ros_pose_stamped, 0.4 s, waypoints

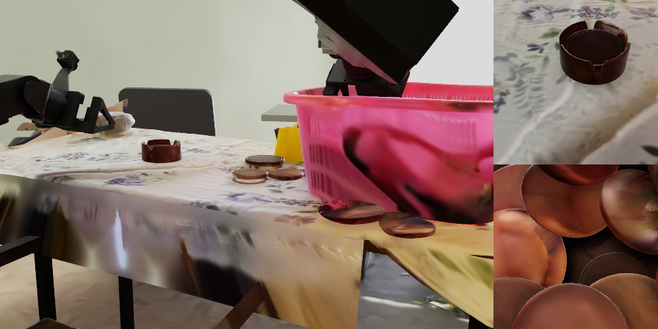R 615 -270 146, 64 -2 -77, -3 -100 0, 86. L 438 227 107, 92 1 -40, 1 -100 -1, 99. Camera -320 -555 250, 85 49 -21, 50 -87 0
right_pose: {position: {x: 0.6152, y: -0.2697, z: 0.1465}, orientation: {x: 0.941, y: -0.014, z: 0.339, w: 0.004}}
right_gripper: {position: 0.0862}
left_pose: {position: {x: 0.4378, y: 0.2275, z: 0.1071}, orientation: {x: -0.835, y: -0.002, z: -0.550, w: 0.005}}
left_gripper: {position: 0.0995}

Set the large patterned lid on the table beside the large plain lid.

right_pose: {position: {x: 0.6001, y: -0.2074, z: 0.2294}, orientation: {x: 0.926, y: 0.014, z: 0.378, w: -0.004}}
right_gripper: {position: 0.0866}
left_gripper: {position: 0.0993}
